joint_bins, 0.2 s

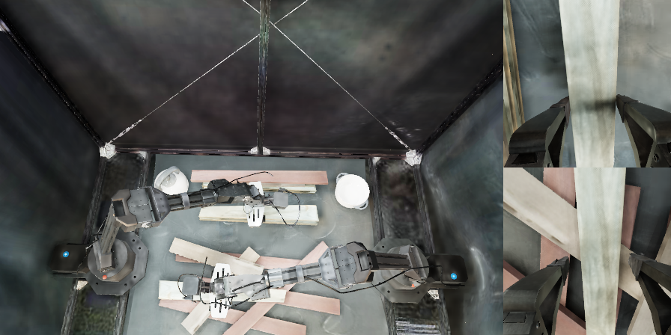R joints 10 44 -33 -4 63 13, -92 125 63, -1 27 -96, 100 -2 -1, 62. L joints 22 28 1 -6 48 26, 179 -10 48, 1 -27 -96, -100 -2 -1, 47. Camera -190 11 1251, 41 1 -91, 3 -100 0

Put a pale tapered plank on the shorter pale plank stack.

128 129 130 128 125 128 254 128 129 128 128 127 128 141
